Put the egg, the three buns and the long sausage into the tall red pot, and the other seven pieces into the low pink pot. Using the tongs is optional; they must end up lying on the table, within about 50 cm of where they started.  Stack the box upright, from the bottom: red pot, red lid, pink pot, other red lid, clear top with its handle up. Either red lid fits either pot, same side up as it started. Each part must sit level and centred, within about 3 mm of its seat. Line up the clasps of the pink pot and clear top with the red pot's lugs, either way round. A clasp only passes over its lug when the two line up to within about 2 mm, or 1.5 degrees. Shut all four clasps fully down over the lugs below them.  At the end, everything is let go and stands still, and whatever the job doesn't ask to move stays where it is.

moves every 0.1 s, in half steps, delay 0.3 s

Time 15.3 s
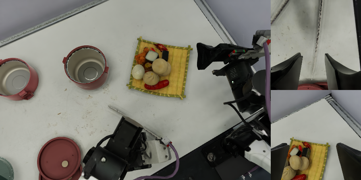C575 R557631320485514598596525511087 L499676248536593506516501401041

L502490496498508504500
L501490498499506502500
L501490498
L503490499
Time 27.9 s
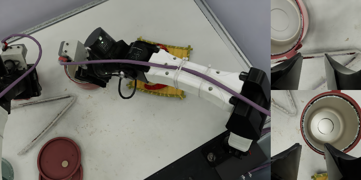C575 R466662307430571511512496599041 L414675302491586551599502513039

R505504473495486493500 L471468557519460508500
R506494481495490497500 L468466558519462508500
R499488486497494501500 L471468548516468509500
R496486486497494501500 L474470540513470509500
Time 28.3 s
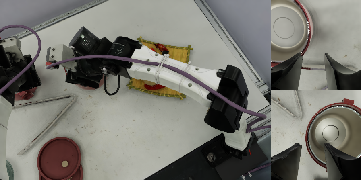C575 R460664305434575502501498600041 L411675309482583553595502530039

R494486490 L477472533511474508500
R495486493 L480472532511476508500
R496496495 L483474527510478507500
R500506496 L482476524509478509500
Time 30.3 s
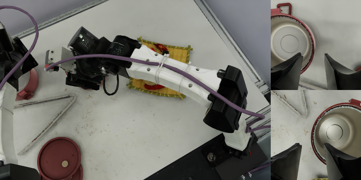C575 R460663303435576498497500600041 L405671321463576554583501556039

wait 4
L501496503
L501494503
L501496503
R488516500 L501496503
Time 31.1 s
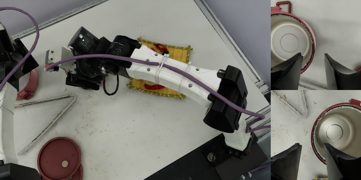C575 R460663303435576498497500600041 L405672320463576553583501556039

R478534499 L501496503
R476548498 L501496503
R478554499 L501496503
R486548501 L501496503
R495550502 L499496502
R499544502 L499496502
R502536501
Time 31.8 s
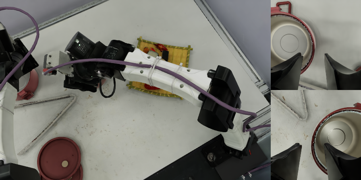C575 R457668303435576498496500600041 L405672321463576553583501556039

R502524501 L499496502
R504520500 L499496502
R505520498 L499496502
R508518498
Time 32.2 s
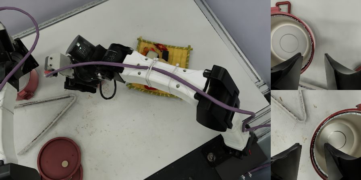C575 R456671303434575498496499600041 L405672321463576553583501556039

R505510498498502499460
R503504499500502500460
R500498500499502502474
R501496498499500502492
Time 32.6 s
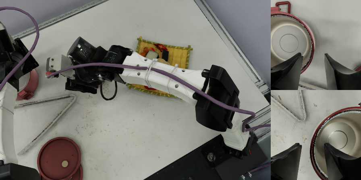C575 R457674303435576498497499600034 L406672321464576553583501556039

R501496498499500502492
R501498498499500502491
R501470498
R504444497
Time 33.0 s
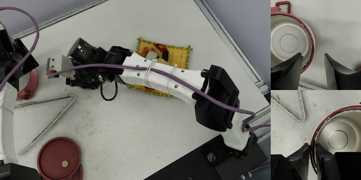C575 R457674303435576499498499600010 L406672321464576553583501556039

R504422497
R504400497
R497410501
R491426504503498506492
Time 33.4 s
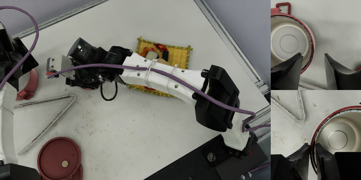C575 R457674303435576499498500600009 L405671321463576554583501556039

R491450504503496506492
R492462502503496506492
R488464505505496507492
R485462506506496510492
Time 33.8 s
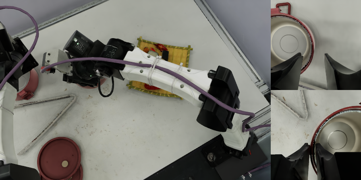C575 R458666302437578498499501600009 L405671321463576554583501556039

R485462508506496510492
R485470506506496510492
R492480502503496506492
R497492501
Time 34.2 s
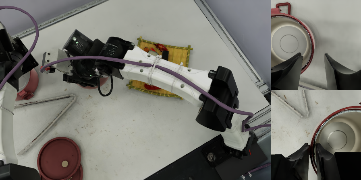C575 R458665302437578498499502600009 L405671321463576554583501556039

R499494502
R498494504
R498494504
R499494502
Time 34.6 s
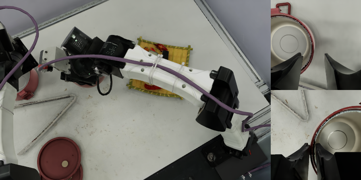C575 R457663302435576498498501600009 L405671321463576554583501556039

R499494502
R499494502
R499494502
R497494501
R497494501
R497494501
R499496502
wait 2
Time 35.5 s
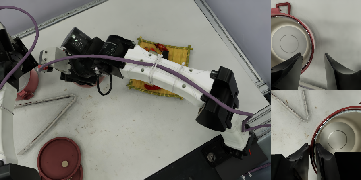C575 R457662302435576498497501600009 L405671321463576554583501556039

hold
R517476482502494501492
R533452464502488501492
R560428435502478501492
R588408409501468498492
R598424396499464497492
R594454394498464495492
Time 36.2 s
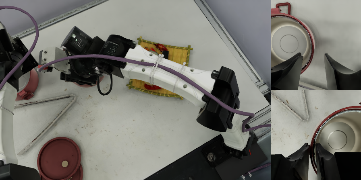C575 R458660302435576497495500600009 L405671321463576554583501556039

R590496401498466492492
R572526426496474486492
R570536429494474485492
R570528431497474489492
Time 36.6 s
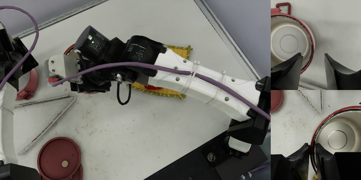C575 R469645290432572489481496598009 L405671321463576554583501556039

R578520419498470492492
R566508429498474495492
R565506426497474496492
R568518425496472495492
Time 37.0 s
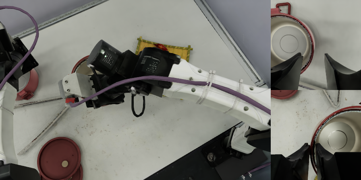C575 R478648281437575481470498595009 L405671321463576554583501556039

R580536420496472491492
R564536432496476491492
R556548439497478494492
R552564446497478494492
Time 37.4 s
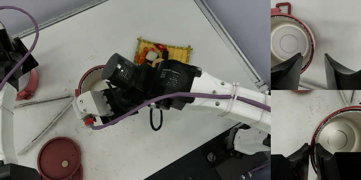C575 R486646271438574475459496591009 L405671321463576554583501556039

R557586445496478491492
R545574451496482491492
R537572454497482496492
R533574456497482501492
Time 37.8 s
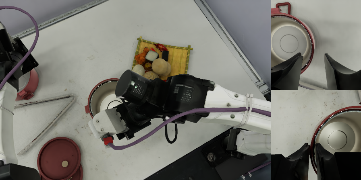C575 R494651263442575469450497586009 L405671321463576554583501556039

R534574459497484501492
R528570465496486498492
R517562473496490498492
R510556482497492501492
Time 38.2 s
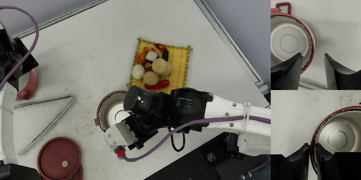C575 R500661258446576465444498583009 L405671321463576554583501556039

R510560485496494498492
R512546486495494497492
R512534486496496495492
R512526486496496495532
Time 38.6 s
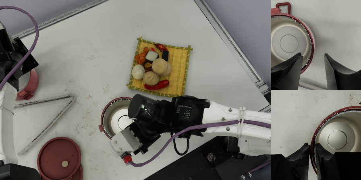C575 R502669256446576464441497581009 L405671321463576554583501556039

R515526485495496493532
R519528485494496490528
R530534482492496485500
R532508483493498483500
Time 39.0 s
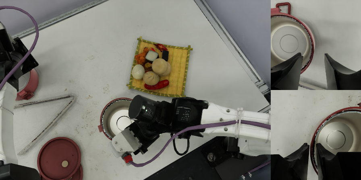C575 R500670256443574464441493580025 L405671321463576554583501556039

R531478485493498483500
R526442489494500485500
R515408494496500491500
R517414511496514491500
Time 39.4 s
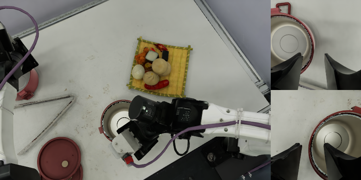C575 R501670255444574463439494579040 L405671321463576554583501556039

R529442527494528485500
R541482543492542477500
R543504560489554474500
R535510569491560475500
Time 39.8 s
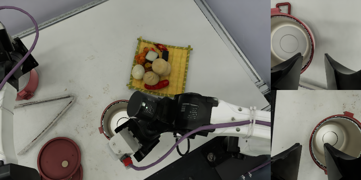C575 R500658255444573462440494580040 L405671321463576554583501556039

R534510571492562477500
R533512568494562478536
R535514569495564477536
R537518570493564476526
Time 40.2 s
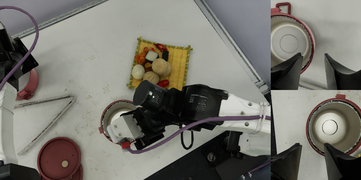C575 R504657262442576470457502590040 L405671321463576554583501556039

R537520570493564476500
R539520571493564476500
R538522568493564476500
R537522570493564476500
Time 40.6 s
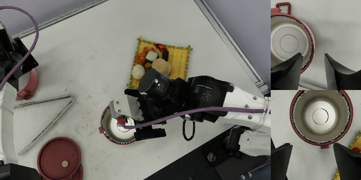C575 R506657271441579484482507598076 L405671321463576554583501556039

R534522571491566475500
R533522573491566475500
R532518575493566476500
R532514575494566478500
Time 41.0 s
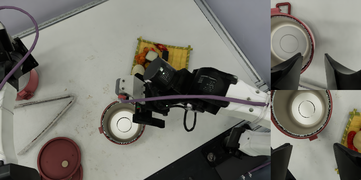C575 R510658279444582497508510599076 L405671321463576554583501556039

R533512573494564478500
R533514573494564478500
R533516573493564476500
R536516572493566476500
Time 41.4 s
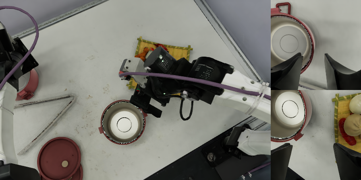C575 R513661288451587507535512593076 L405671321463576554583501556039

R539516571493566476500
R539516571495566477500
R541514570495566477500
R541514570495566477500
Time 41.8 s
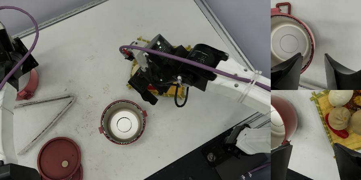C575 R515662298460590516559512580076 L405671321463576554583501556039

R542514569495566477500
R539514551495550479500
R538514543495546479500
R538512539495542479500
